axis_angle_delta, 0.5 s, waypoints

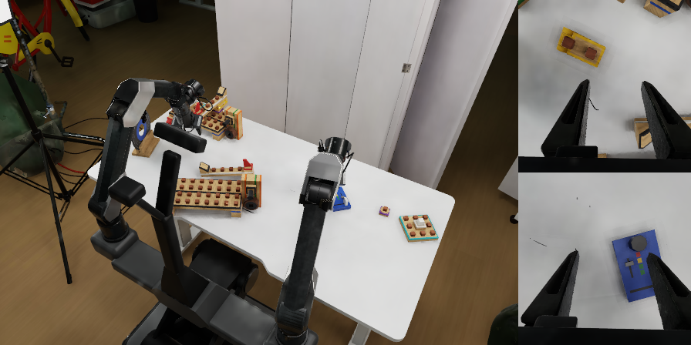R 476 -203 80, 52 24 -82, 45 -89 2, 67. L 425 325 107, 34 10 -94, 41 -91 5, 54. Camera -457 -517 1042, 61 38 -69, 53 -85 0

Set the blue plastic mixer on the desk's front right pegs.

right position: 1.7 -2.5 -0.3; rotation: 0.23 -0.27 -0.93 14.1; gripper: 6.8
left position: 3.2 13.1 -1.7; rotation: 0.04 0.07 1.00 30.0
